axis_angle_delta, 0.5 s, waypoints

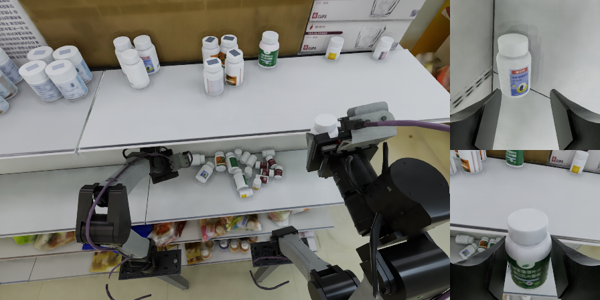R 107 -238 554, 100 5 0, 5 -99 16, 49. L 343 208 75, 42 -13 -90, -90 -21 -39, 60. Camera -162 -29 911, 57 -4 -82, -8 -100 -1

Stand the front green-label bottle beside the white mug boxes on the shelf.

right position: 4.1 0.5 6.6; rotation: 0.30 -0.95 -0.10 13.3; gripper: 0.7
left position: 1.0 0.2 0.0; rotation: 0.71 -0.63 -0.31 1.6; gripper: 6.1
